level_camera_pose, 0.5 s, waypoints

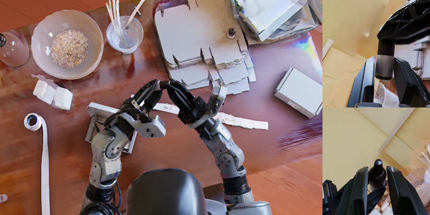R 22 800 183, -64 -36 68, 22 76 61, 20. L -10 807 181, 62 14 77, 39 80 -46, 21. Camera 1029, 0 99 16, 100 0 0
R505700296436464568522576561020 L498702295562514577539580454021

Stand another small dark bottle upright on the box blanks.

R505700296435465567522576561008 L498701295562514577539580454036
